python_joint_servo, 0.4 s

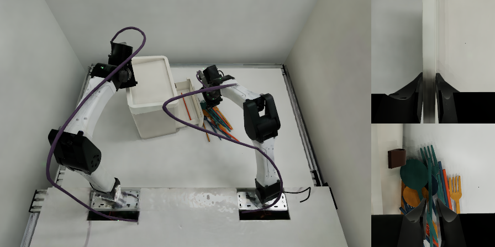R joints 24 126 99 -39 1 1, 448 -107 48, 37 14 -92, 38 -92 1, 11. L joints -14 94 96 -50 -20 -20, 415 254 262, 69 18 -70, 25 -97 0, 15. Camera -175 12 950, 50 0 -87, 1 -100 0
right.servo_j([0.423, 2.195, 1.724, -0.674, 0.010, 0.023])
right.gripper.move(0.011)
left.servo_j([-0.242, 1.636, 1.679, -0.881, -0.350, -0.346])
left.gripper.move(0.015)

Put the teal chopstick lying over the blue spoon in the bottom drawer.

right.servo_j([0.425, 2.211, 1.696, -0.630, 0.016, 0.029])
right.gripper.move(0.010)
left.servo_j([-0.237, 1.652, 1.680, -0.888, -0.347, -0.356])
left.gripper.move(0.000)
